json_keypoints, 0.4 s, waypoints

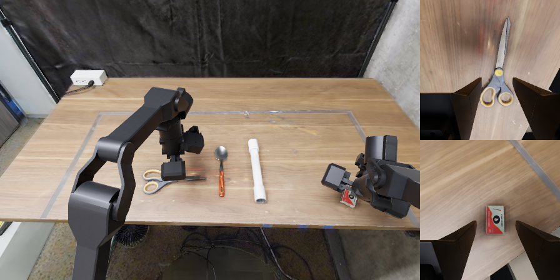R 364 -372 55, 42 -28 -86, -53 -85 1, 57. L 442 138 72, 2 3 -100, -99 -13 -2, 46. Camera 23 19 632, 68 2 -73, 2 -100 -2
{"right": {"points": [313.5, -338.4, 158.8, 384.6, -338.8, 54.7, 343.3, -404.4, 55.5]}, "left": {"points": [440.0, 134.3, 191.5, 409.3, 134.0, 70.9, 474.6, 142.3, 72.3]}}

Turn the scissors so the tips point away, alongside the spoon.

{"right": {"points": [313.4, -338.5, 158.8, 384.5, -338.8, 54.6, 343.1, -404.6, 55.5]}, "left": {"points": [438.7, 154.1, 195.1, 401.2, 155.7, 76.5, 467.1, 155.6, 74.0]}}
